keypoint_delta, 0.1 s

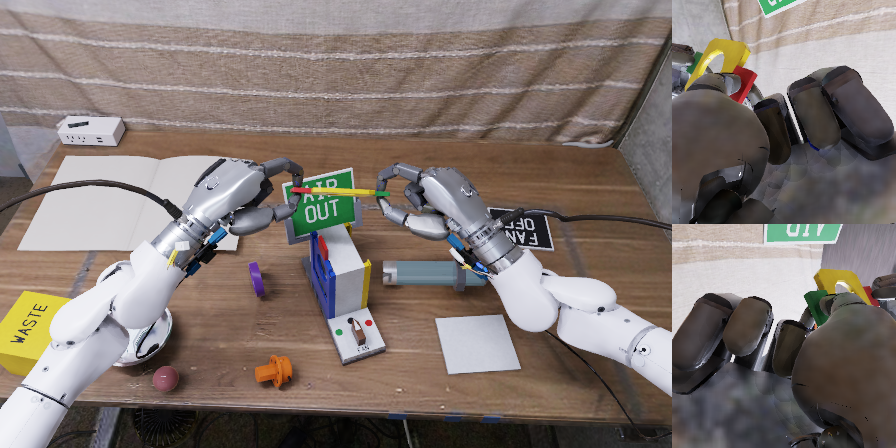R 73 543 546, -94 24 24, -4 61 -79, 5, tips -10 -160 229, -6 -168 228, 4 -138 136, 28 -137 128, 36 -151 114. L -47 525 534, 77 50 40, 0 -63 77, 5, tips -48 160 216, -47 171 216, -24 140 124, -1 144 121, 16 150 113. Camera 824, 1 75 66, 100 -1 0

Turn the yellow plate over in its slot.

R500500500500503496500497504t500500500i500500500 L500501499502503496502497504t500500500i500500500l500500500
